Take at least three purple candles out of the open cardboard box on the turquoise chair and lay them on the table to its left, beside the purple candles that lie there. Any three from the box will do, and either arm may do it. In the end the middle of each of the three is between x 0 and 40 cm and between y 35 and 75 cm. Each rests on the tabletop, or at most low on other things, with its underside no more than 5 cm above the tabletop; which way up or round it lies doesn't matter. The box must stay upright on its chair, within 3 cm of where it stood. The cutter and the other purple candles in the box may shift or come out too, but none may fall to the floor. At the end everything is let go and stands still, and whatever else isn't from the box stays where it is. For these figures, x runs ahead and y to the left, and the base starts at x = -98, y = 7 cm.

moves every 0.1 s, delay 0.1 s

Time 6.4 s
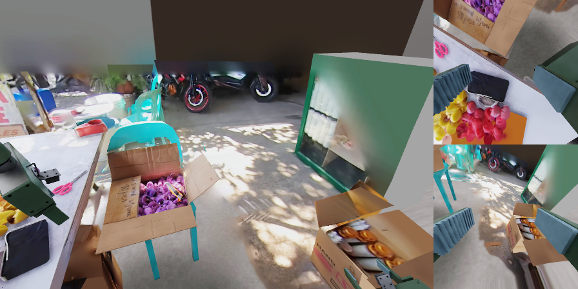C528 R604646341502535593595470509086e625643196 L404591346502596529574518436086e342576313 E500528

B518492480
B518492480
B518492479
B518493480
B518493480
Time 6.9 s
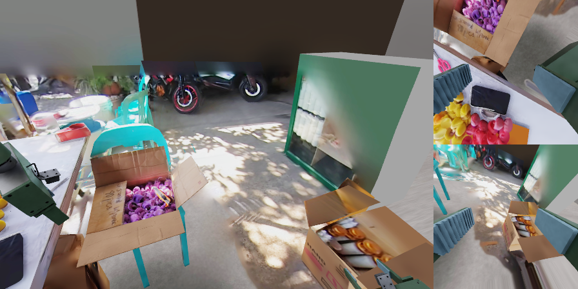C528 R604646340502535593595470509086e625643195 L405592344502596529574518436086e342576312 E500528

B518493480
B518493480
B518492480
B518492480
B518492480
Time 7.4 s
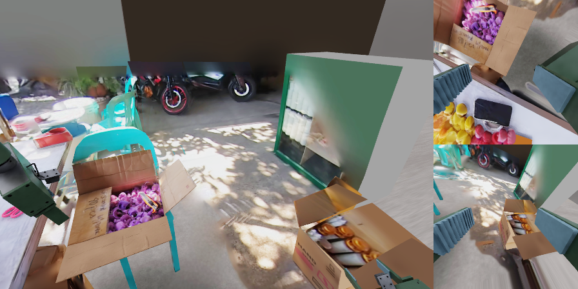C528 R607646340501535593595470510086e629643195 L407592343502596529575518436086e345577310 E500528

B518493480
B518493480
B518493480
B518493480
B518492480
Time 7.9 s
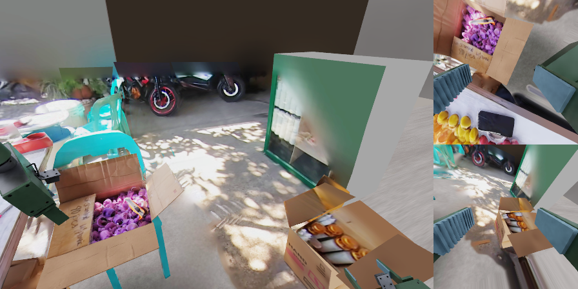C528 R603648336504535593595470508086e622645190 L404593344503596529573518434086e341578312 E500528

B518492479
B518492479
B518493480
B518493480
B518493480
